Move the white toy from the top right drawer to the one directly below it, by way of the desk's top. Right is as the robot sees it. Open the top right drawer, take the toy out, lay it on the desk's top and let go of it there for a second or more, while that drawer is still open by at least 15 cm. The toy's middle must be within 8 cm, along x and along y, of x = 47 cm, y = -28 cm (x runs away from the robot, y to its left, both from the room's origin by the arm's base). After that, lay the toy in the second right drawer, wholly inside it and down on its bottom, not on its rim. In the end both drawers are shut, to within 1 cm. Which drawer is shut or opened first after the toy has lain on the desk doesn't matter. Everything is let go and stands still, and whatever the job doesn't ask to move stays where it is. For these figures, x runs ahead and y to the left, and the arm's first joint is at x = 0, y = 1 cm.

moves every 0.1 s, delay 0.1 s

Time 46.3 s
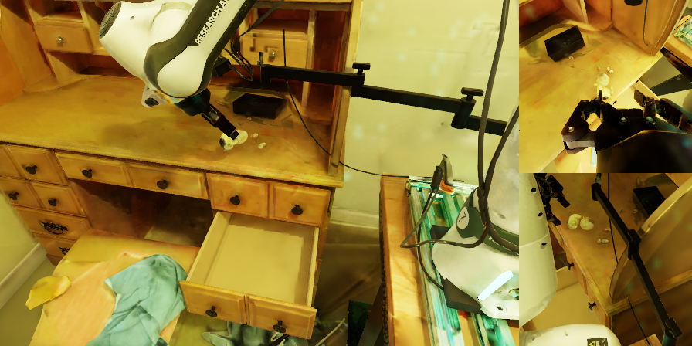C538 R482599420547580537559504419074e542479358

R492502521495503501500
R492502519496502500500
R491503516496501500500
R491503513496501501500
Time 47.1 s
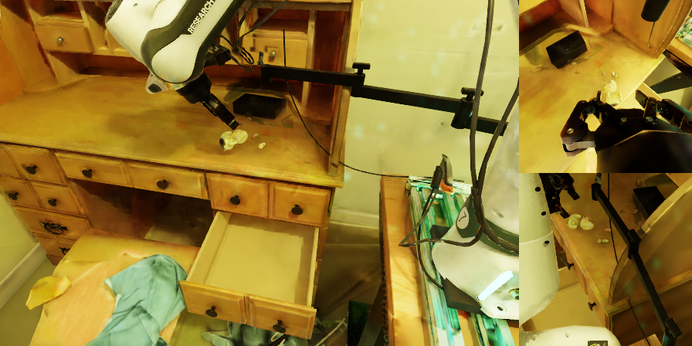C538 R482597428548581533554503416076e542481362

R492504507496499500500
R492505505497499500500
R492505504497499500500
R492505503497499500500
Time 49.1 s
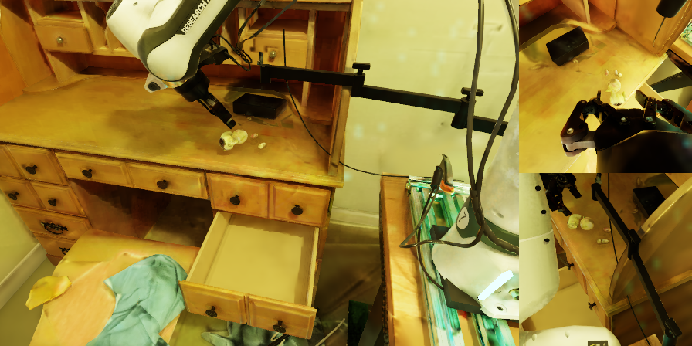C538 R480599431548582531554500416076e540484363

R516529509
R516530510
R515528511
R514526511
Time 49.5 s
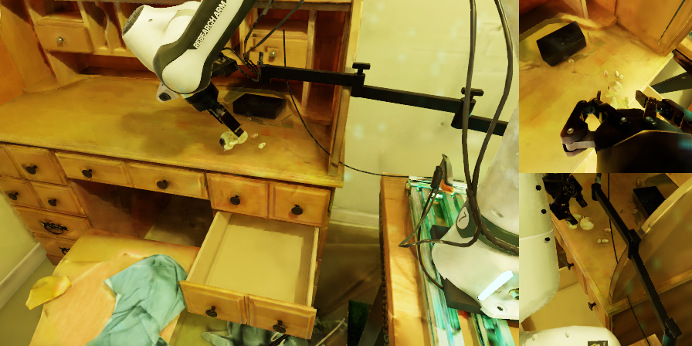C538 R485607433548583529554499416076e540485365

R511521510
R508516508
R505511506
R503506505
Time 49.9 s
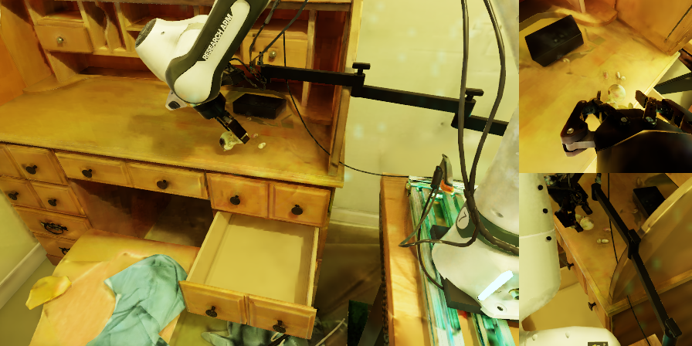C538 R488613435548583528553498415076e539487366

R501504504
R501503504
R501503504503499500460
R501503504503499500460
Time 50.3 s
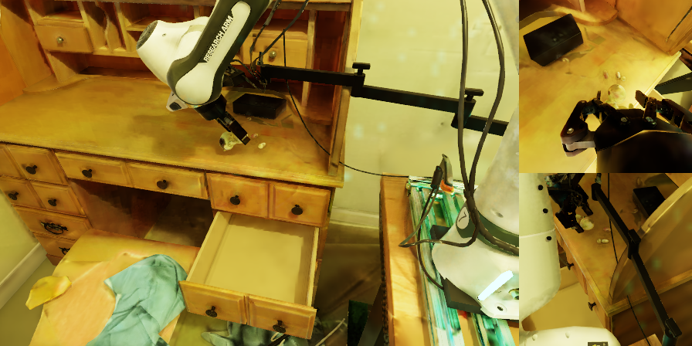C538 R488613435548583529554498416074e539487367

R501503503502500500460
R501503501501500500460
R500502500500500500460
R499501499500500500460
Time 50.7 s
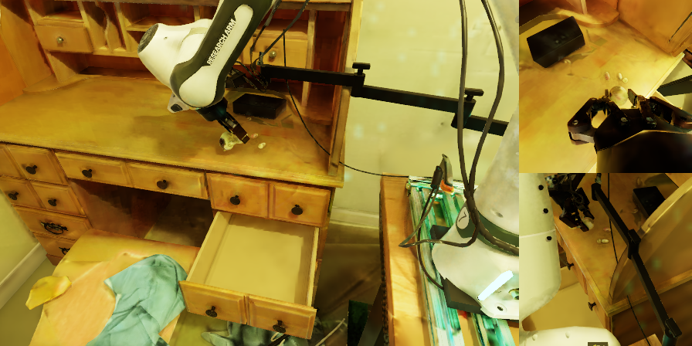C538 R489614436548582531554500416041e539487367

R499500499500500501463
R499500499500500500468
R500500499500500500468
R500500499499500500468
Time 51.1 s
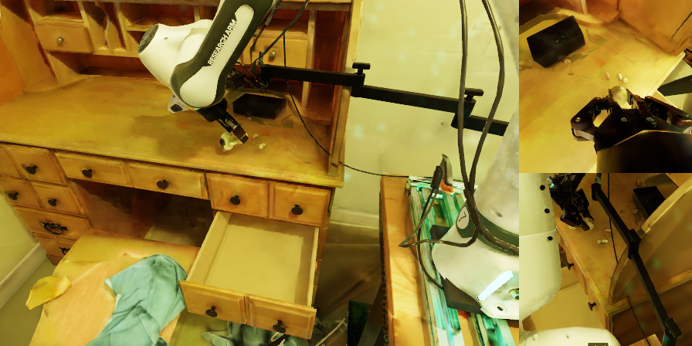C538 R489614436548582531554500416031e539487367

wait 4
R497485487
R495470473500498500490
R497470459500497500490
R503473449500496499490
R509480445500496498490
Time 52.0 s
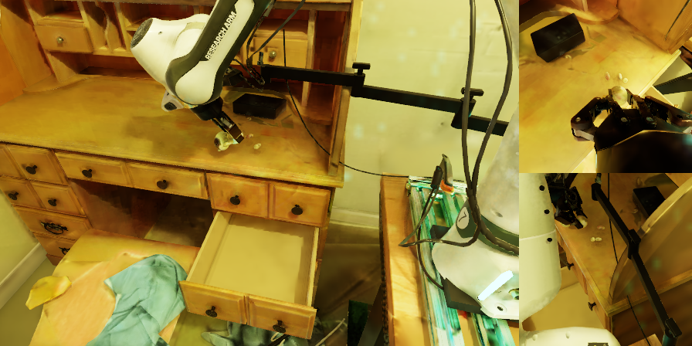C538 R486611432546583532556501417031e540485366

R512487459501497498490
R513490461501497498490
R512491461501497499490
R510492456501496499490
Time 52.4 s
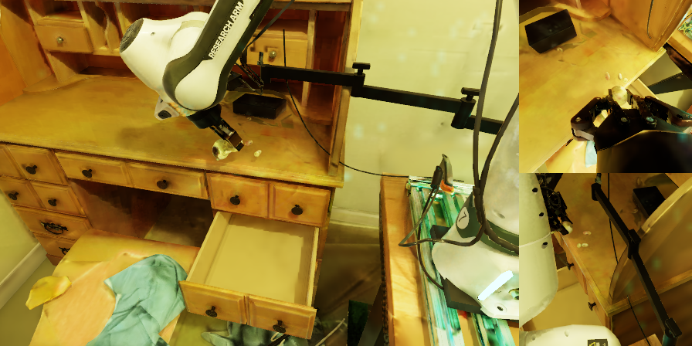C538 R486608417545583533560499420031e543479359

R507492467502496500490
R507493465502496500490
R507494463502495501490
R507495458502494501490
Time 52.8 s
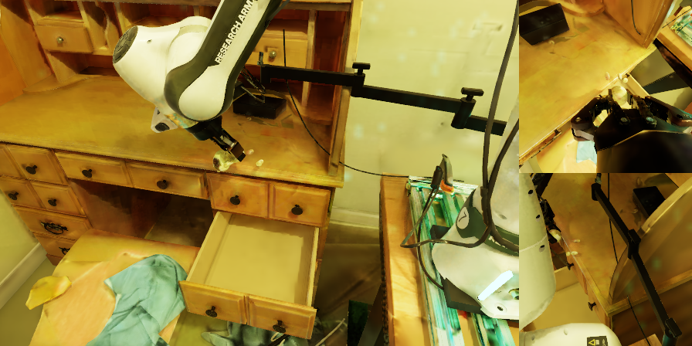C538 R488608405545583534563498423031e544475355

R507494469502495501490
R508502471502494501490
R510511473502493501490
R511519471502493501490
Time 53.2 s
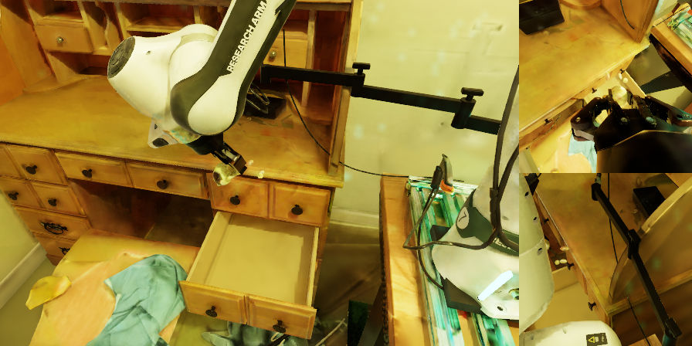C538 R488609395542583536567498426031e545473351

R512529478502493500490
R512536487502493500490
R511542496502493500490
R510547503502494500490
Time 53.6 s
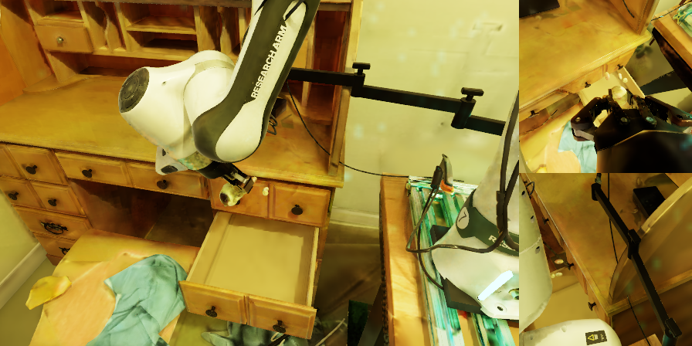C538 R492619387539583540573499432031e544474349

R509548508502494500490
R508549511502494500490
R505534510502496500490
R504534510502496500490
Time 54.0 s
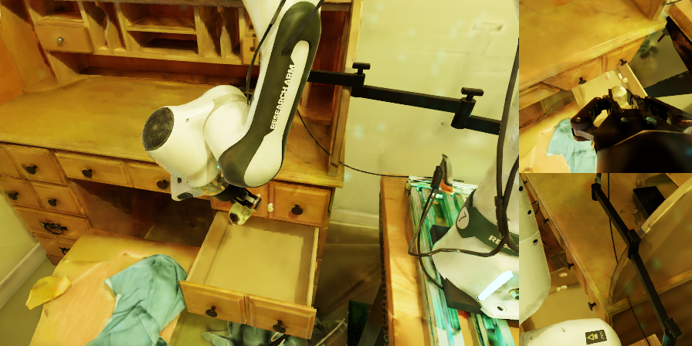C538 R495631387536583542577499436031e539479352

R502535511503496501490
R502541512503495501490
R500532511503496500490
R500535512503496500490
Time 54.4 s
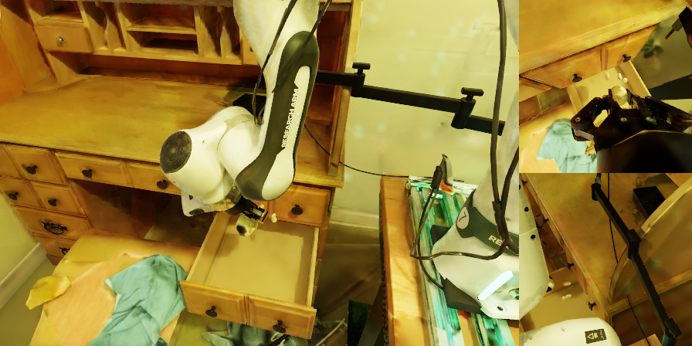C538 R498642388534584543580499440031e534485354

R498538513503495500490
R498544514503494501490
R498534513503495500490
R498537513504497500490
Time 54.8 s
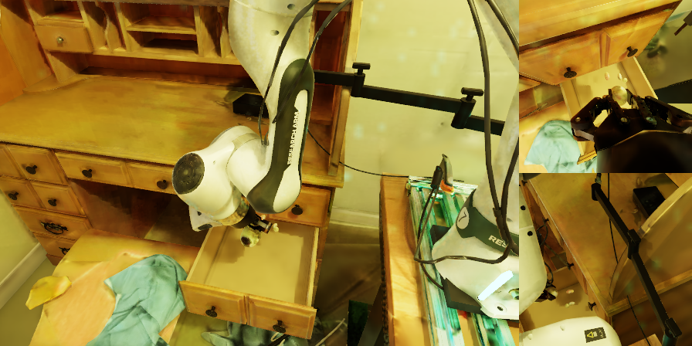C538 R500653389532584544582498443031e529492355

R496539513504498500490
R495545513504498501490
R494535513504498501490
R494538513504498501490
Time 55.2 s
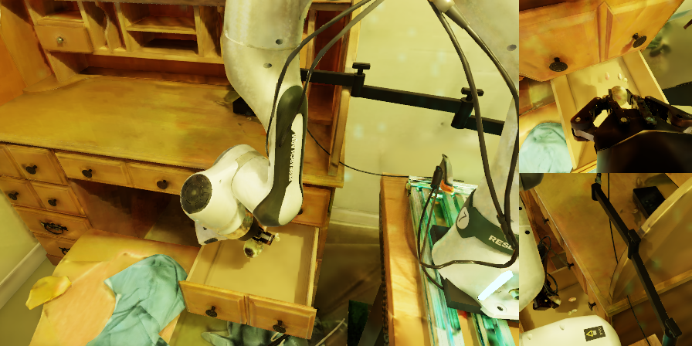C538 R501665389532584544583498445031e524503356

R493540513504498501490
R493546514504498501490
R493536513504499500490
R493537513504499500490
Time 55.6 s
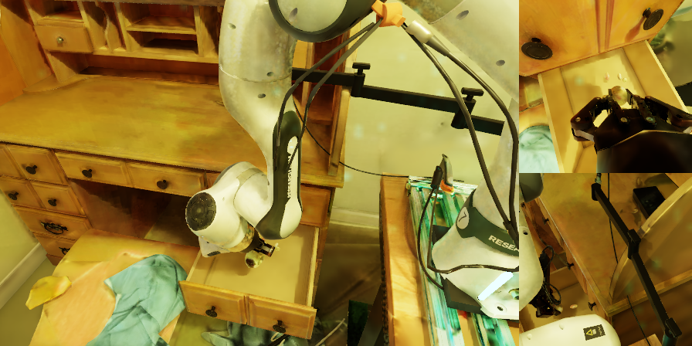C538 R502677390532584544583498445031e521512357

R492534513504498501490
R492533513504498501490
R492530513504498501490
R493526513504498501490
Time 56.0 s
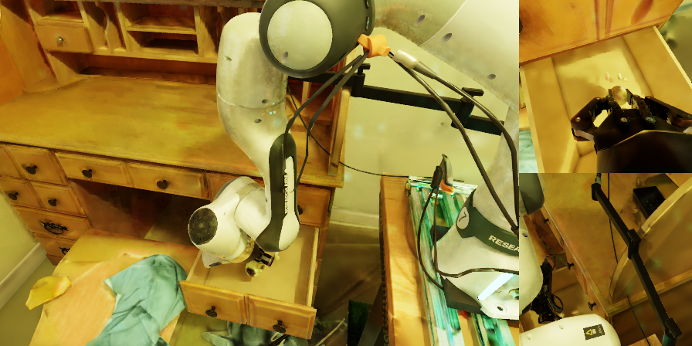C538 R502686390532584544583497445031e519522357

R492518513504498501490
R493514513505498501490
R493512513505498501490
R493511513504498501490
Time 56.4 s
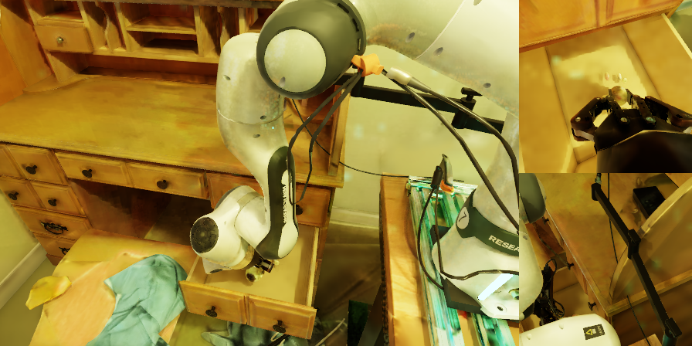C538 R502692390532584544583498444031e518528357

R493511512504498501490
R494510512504498500490
R494510512504498500490
R495509512504498500490
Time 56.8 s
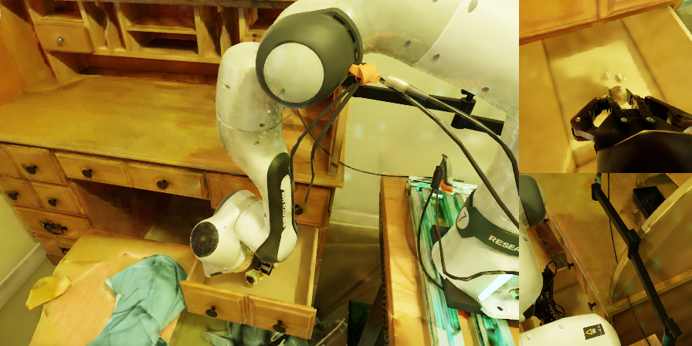C538 R501695390532584544583498445031e518530357

R495506512504498500490
R495503512504498500490
R495501512504498500490
R495500512504498500490
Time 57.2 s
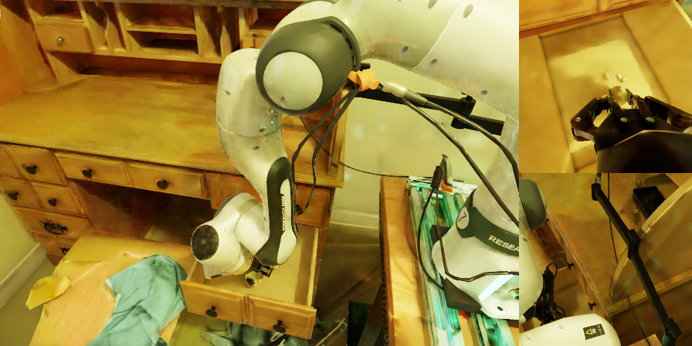C538 R501697390532584544583498445031e517533357

R496500509503499500490
R498500506
R500500502
hold
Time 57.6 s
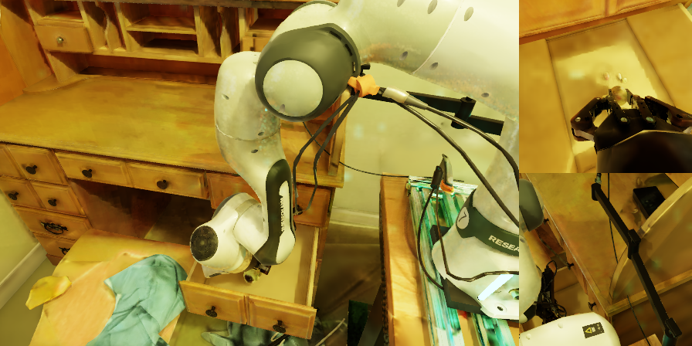C538 R500697393531583547584500446031e517534356

hold
hold
hold
R501499500500500500532
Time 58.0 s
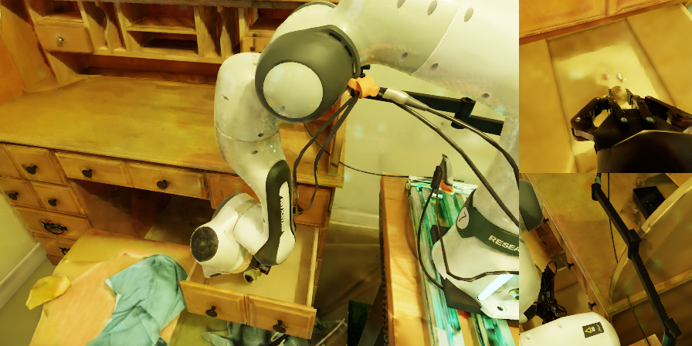C538 R500697393530582548584500446031e517534355

R501499500500500500532
R501499500500500500532
R501500499500500500524
R501500499500500500515
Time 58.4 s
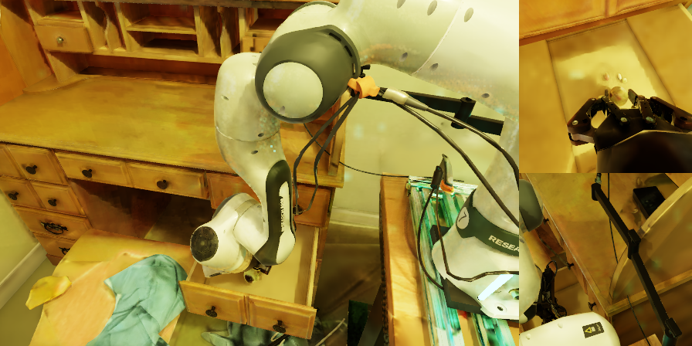C538 R500697393531582548584500446047e517534355

R501500499500500500507
hold
hold
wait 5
R493481489
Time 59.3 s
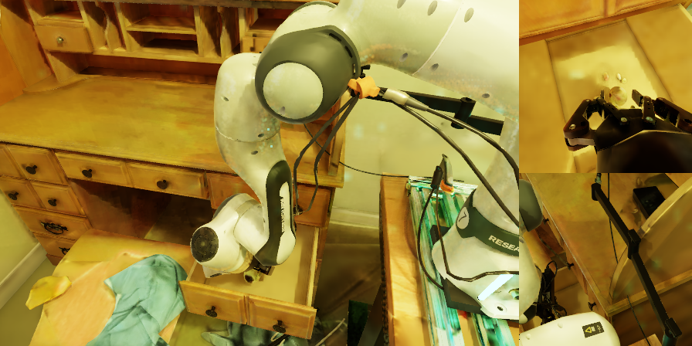C538 R500697393531582548584500446063e517534355

R486462478
R483443468502498499500
R483429461504495498500
R489426454506492496500
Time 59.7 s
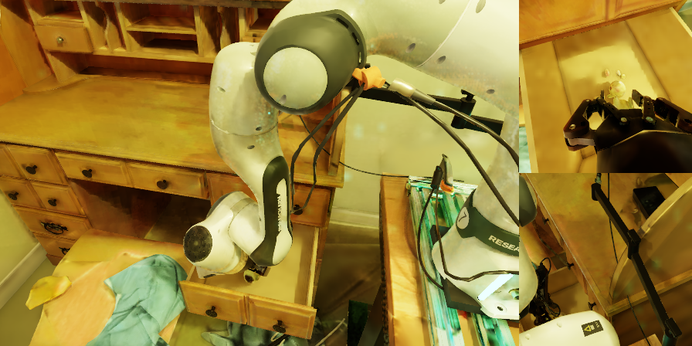C538 R497693389529583548584501446063e516530353

R495429449508490495500
R500447448508491495500
R502465450507492495500
R502478453507493496500
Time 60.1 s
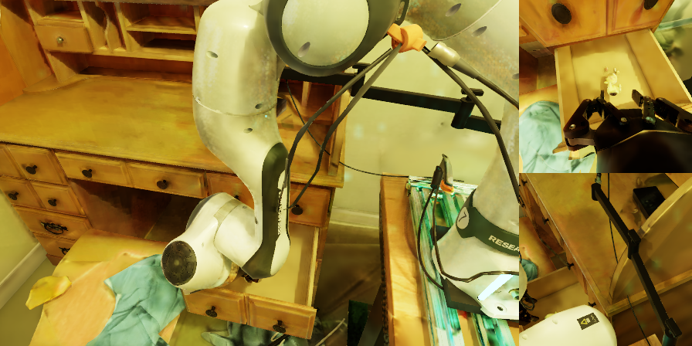C538 R491674372526579556590502456063e517514340

R503487470505496497500
R500491471505496497500
R498492469505495497500
R496493462505495497500
